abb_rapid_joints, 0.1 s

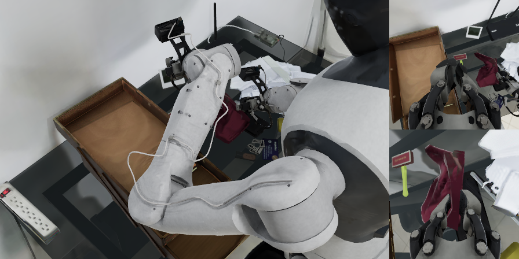R joints -89 -55 65 -107 -33 39 21, 431 -230 57, 74 5 -67, -23 -92 -31, 16. L joints 29 -72 -34 -110 62 46 -79, 506 -3 347, 75 -24 -62, -31 -95 0, 0. Camera -110 595 1137, 42 -47 -78, -74 -67 0
T_ROB_R: MoveAbsJ [-89.0,-54.7,64.5,-106.6,-33.3,39.3,20.6], vmax, fine, tool0;
T_ROB_R: g_MoveTo 15.7;
T_ROB_L: MoveAbsJ [29.5,-71.9,-34.2,-109.6,62.3,46.0,-78.5], vmax, fine, tool0;
T_ROB_L: g_MoveTo 0.0;

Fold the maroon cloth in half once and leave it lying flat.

T_ROB_R: g_MoveTo 12.3;
T_ROB_L: MoveAbsJ [29.9,-67.8,-37.0,-112.0,61.2,45.4,-79.1], vmax, fine, tool0;
